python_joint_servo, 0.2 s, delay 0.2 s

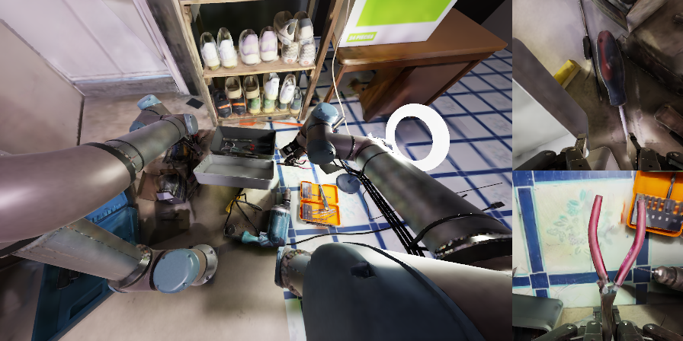R joints 82 -90 119 -116 -77 -101, 454 -123 154, -2 24 -97, -100 -7 1, 13. L joints 95 -72 103 -112 -108 39, 524 357 123, -10 -32 -94, 52 79 -33, 48. Camera 77 -3 770, 47 5 -88, 5 -100 -3
right.servo_j([1.440, -1.566, 2.069, -2.022, -1.343, -1.764])
right.gripper.move(0.013)
left.servo_j([1.652, -1.265, 1.795, -1.963, -1.882, 0.689])
left.gripper.move(0.048)

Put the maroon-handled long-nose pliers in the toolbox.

right.gripper.move(0.000)
left.servo_j([1.729, -1.283, 1.805, -1.859, -1.960, 0.547])
